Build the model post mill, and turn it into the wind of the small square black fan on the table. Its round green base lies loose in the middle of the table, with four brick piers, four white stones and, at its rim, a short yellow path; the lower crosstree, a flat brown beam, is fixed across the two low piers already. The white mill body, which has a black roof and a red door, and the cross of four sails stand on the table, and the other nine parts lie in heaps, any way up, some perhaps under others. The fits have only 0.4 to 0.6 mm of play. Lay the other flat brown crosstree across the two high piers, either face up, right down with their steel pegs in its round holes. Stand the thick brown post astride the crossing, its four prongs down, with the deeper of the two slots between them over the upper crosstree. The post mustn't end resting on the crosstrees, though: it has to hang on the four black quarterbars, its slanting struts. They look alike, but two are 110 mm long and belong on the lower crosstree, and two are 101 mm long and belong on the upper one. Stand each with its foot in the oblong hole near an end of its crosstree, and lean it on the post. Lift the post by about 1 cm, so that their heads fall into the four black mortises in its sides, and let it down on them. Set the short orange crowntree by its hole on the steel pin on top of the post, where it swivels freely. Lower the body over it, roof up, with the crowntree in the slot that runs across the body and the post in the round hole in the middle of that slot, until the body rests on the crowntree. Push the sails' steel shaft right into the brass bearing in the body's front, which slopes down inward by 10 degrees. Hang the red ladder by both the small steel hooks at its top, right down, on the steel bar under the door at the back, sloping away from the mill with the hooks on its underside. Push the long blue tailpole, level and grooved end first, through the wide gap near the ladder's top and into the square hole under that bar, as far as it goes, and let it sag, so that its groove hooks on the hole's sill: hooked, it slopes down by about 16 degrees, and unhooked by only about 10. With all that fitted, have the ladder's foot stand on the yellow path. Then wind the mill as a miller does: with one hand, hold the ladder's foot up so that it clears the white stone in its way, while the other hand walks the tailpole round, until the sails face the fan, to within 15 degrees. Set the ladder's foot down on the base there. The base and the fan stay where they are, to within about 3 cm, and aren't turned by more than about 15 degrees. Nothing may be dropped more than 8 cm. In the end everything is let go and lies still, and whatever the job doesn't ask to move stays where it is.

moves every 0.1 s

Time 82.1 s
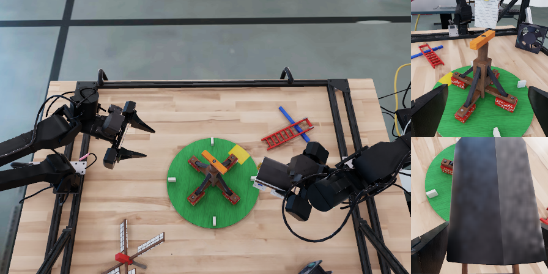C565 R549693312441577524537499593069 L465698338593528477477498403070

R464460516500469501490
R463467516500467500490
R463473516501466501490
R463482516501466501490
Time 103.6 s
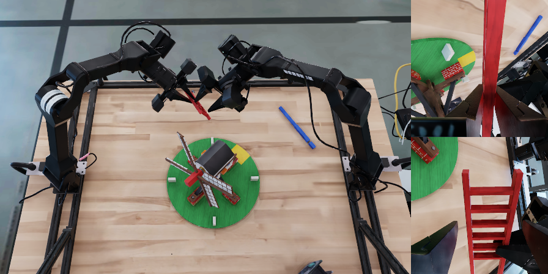C565 R499712375427559466434426514057 L494715381574559467565451557009

R518486507
R519485508
R514489507
R508494504
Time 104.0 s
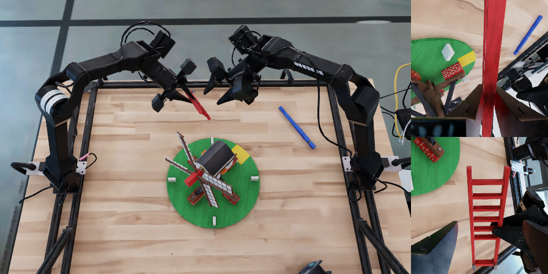C565 R506706378427559466434426514057 L494715381574559467565451557009

R503498501
hold
hold
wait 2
R505491492496505500500
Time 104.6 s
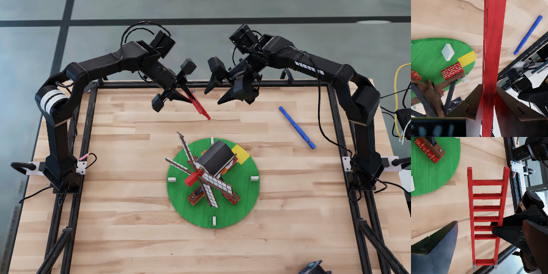C565 R506706378427559466434426514057 L494715381574559467565451557009

R511482484492511501500
R518471472487519502500
R524466465483524503500
R527466462481527503500
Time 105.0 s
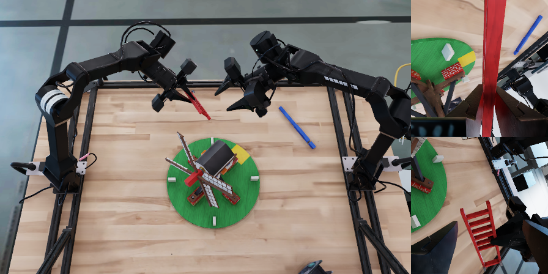C565 R514693366417551477445430545057 L494715381574559467565451557009

R527470462480527502500
R527475462480527502505
R527478462480527503505
R528482463481527503507
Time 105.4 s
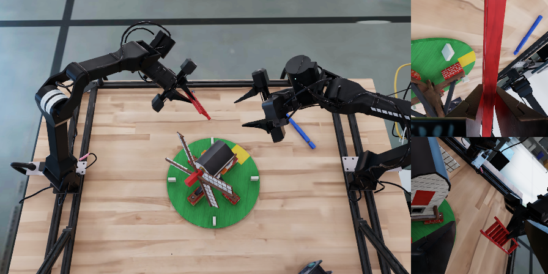C565 R525683351411545498470445578062 L494715381574559467565451557009

R528487463481527502505
R528491463481527503506
R528495463481528503500
R528500463481527502500
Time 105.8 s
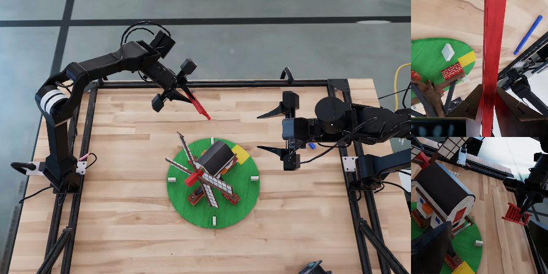C565 R536679335413545520505466594068 L494715381574559467565451557009

R528503464481527502500
R527506467482525503500
R525508468484523503500
R521510472485521502500
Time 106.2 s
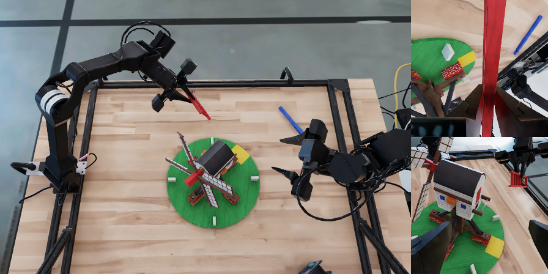C565 R546680323420548536534486593069 L494715381574559467565451557009

R519511474486519502500
R513508483491514502500
R508505488495508501500
R503502496498504500500
